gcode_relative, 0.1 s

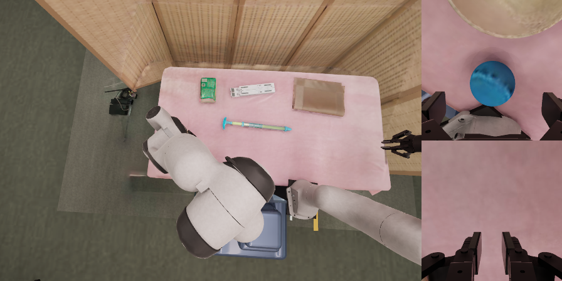R 298 -550 192, 2 25 -97, -100 10 0, 20. L 155 439 109, -31 -35 -88, 79 -61 -4, 85. Camera 89 305 1023, 14 2 -99, 13 -99 0

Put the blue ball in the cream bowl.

T1 G91 G1 X0.0 Y0.0 Z0.0 A0.0 B0.0 C0.0 S20.3
T2 G91 G1 X-0.4 Y0.1 Z0.1 A0.0 B0.0 C0.0 S84.8
